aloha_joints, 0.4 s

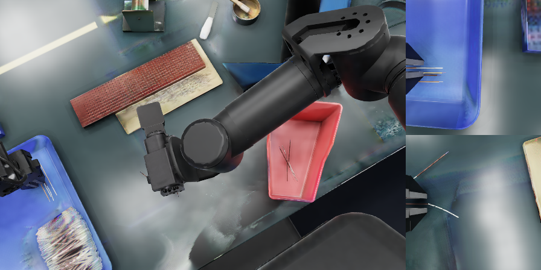R joints -68 -21 108 -104 -152 -15 -71, 301 21 18, 1 0 -100, -21 -98 0, 12. L joints -73 47 -96 -72 134 52 46, 447 284 26, 0 0 -100, 4 -100 0, 9. Camera 161 24 836, 23 -13 -96, -49 -87 0
[-1.277, 0.828, -1.674, -1.249, 2.345, 0.911, 0.811, 0.08, -1.180, -0.358, 1.885, -1.822, -2.654, -0.265, -1.244, 0.12]

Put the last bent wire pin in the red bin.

[-1.277, 0.828, -1.674, -1.249, 2.345, 0.911, 0.811, 0.07, -1.175, -0.355, 1.888, -1.809, -2.651, -0.258, -1.237, 0.05]
